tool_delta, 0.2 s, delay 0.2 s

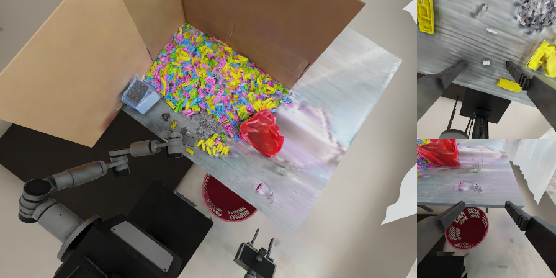R 254 1116 -267, 46 61 65, 82 -3 -57, 69. L -130 1215 184, 2 100 8, 96 0 -29, 69. Camera 1232, 0 99 16, 100 0 0

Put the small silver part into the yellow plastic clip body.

R500500500500500500462 L500500503500500500457
